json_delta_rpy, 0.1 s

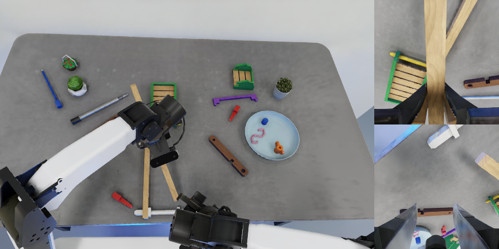R 148 -105 138, 50 -4 -86, 51 82 26, 38. L 342 46 159, 39 4 -92, -38 92 -12, 16. Camera 3 -1 842, 48 -7 -88, -1 -100 8

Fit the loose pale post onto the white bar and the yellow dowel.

{"right": {"position": {"x": 2.9, "y": 12.1, "z": 0.4}, "rotation": {"roll": -2.1, "pitch": -0.7, "yaw": 3.4}}, "left": {"position": {"x": 1.3, "y": -6.3, "z": 1.9}, "rotation": {"roll": 1.3, "pitch": -0.4, "yaw": -3.7}, "grip": 0.00}}
